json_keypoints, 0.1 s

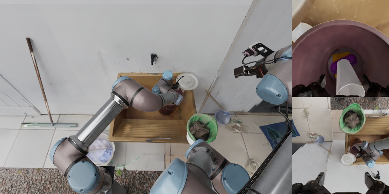R 382 -368 1285, 47 1 -88, 1 100 2, 88. L 720 -123 599, 5 -11 -99, -98 17 -7, 80. Camera -104 45 1856, 54 2 -84, 2 -100 -1
{"right": {"points": [325.8, -369.2, 1391.3, 381.4, -421.6, 1284.3, 382.7, -314.0, 1286.4]}, "left": {"points": [713.5, -109.8, 717.9, 670.8, -114.5, 595.3, 768.7, -131.8, 602.4]}}

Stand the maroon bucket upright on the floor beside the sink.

{"right": {"points": [354.7, -338.6, 1341.1, 409.9, -388.5, 1234.1, 404.9, -287.0, 1232.5]}, "left": {"points": [707.8, -100.4, 781.2, 665.1, -105.2, 658.5, 763.7, -122.5, 665.9]}}
